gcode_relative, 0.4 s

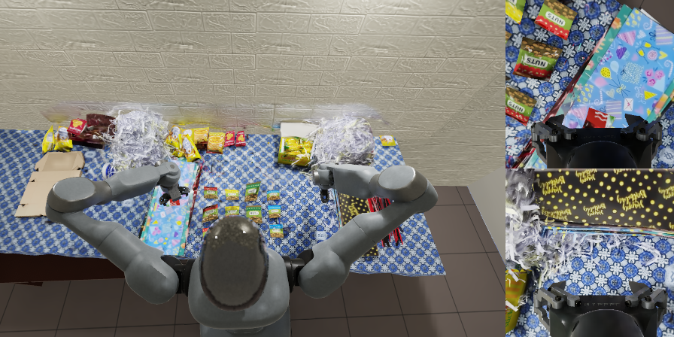R 420 -403 159, 18 -17 -97, -98 -6 -17, 101. L 399 320 135, 0 10 -99, -46 88 9, 101. Camera -90 -27 1339, 48 -3 -88, -4 -100 1

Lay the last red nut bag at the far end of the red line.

T2 G91 G1 X-22.2 Y36.5 Z13.5 A0.9 B-4.8 C7.9 S101.8
